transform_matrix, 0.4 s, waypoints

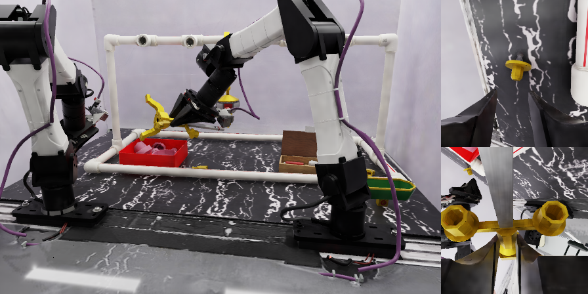R 243 106 172, -3 63 -78, -71 -56 -43, 20. L 259 452 64, 45 36 -82, -13 -88 -46, 42. Camera -589 -155 383, 94 15 -31, 16 -99 0
right matrix: 0.701 -0.712 -0.026 0.243 -0.541 -0.556 0.631 0.106 -0.464 -0.429 -0.775 0.172; gripper: 0.020
left matrix: 0.884 -0.132 0.448 0.259 -0.313 -0.879 0.359 0.452 0.347 -0.457 -0.819 0.064; gripper: 0.042

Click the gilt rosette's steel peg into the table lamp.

right matrix: 0.697 -0.716 -0.026 0.243 -0.551 -0.558 0.620 0.105 -0.459 -0.418 -0.784 0.169; gripper: 0.006
left matrix: 0.881 -0.139 0.452 0.259 -0.316 -0.884 0.344 0.450 0.352 -0.446 -0.823 0.063
